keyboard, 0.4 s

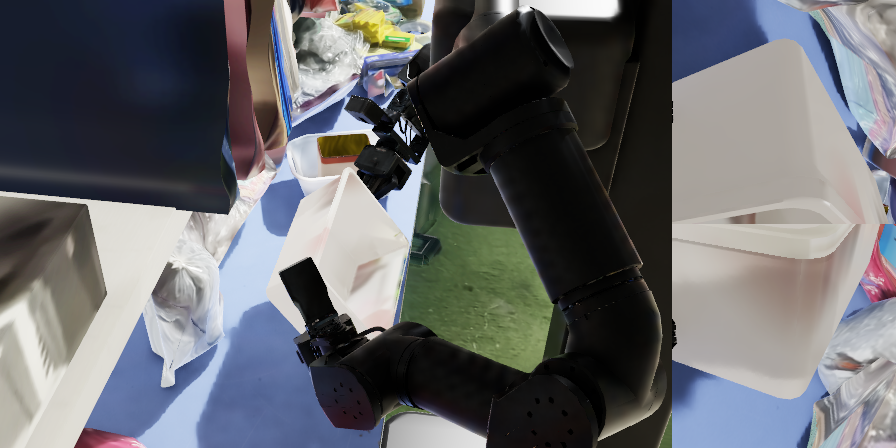R 32 867 1138, -50 57 -65, -65 25 72, 0. L -24 870 866, -17 56 81, 90 -25 36, 0. Camera 957, 0 61 79, 100 0 0

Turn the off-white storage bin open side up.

R> d4 f8 s1 k7 e7 l13 L> d3 f8 w1 q7 l15
